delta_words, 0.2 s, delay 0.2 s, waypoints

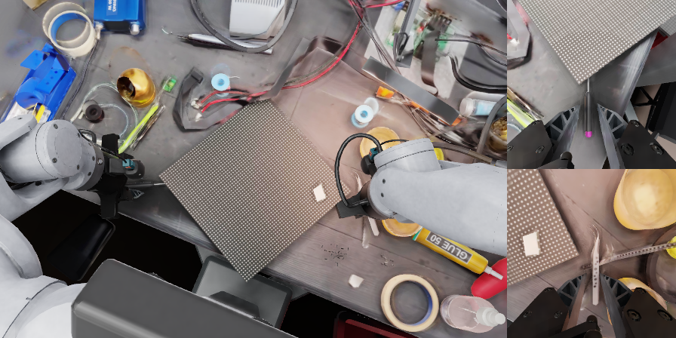R 206 861 122, 0 100 0, 96 0 27, 21. L -215 861 163, 31 95 2, 7 0 -100, 27. Camera 874, 0 98 22, 100 0 0

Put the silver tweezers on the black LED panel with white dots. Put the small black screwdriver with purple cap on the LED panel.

R down 1 near 1 tipaway 0 close 21 L right 0 ccw 1 close 27
